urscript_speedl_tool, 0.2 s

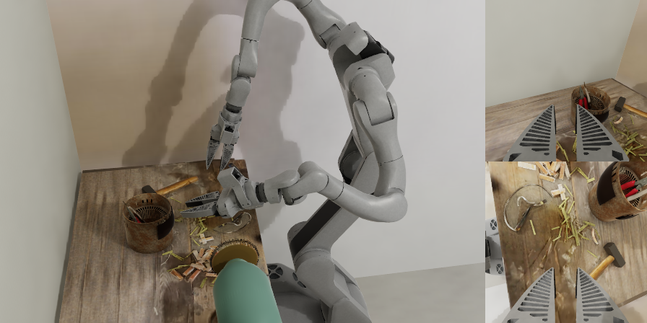R -103 1137 1630, -29 95 -9, -96 -29 2, 39. L -164 1036 1262, -89 41 20, 22 1 97, 39. Camera 1289, 0 56 83, 100 0 0

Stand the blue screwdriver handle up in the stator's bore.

speedl(in_tool([-0.192, -0.130, 0.006, 0.61, -0.34, -0.70]), a=5) # right
rq_move(165) # right
speedl(in_tool([0.000, 0.000, 0.000, 0.00, 0.00, 0.00]), a=5) # left
rq_move(170) # left
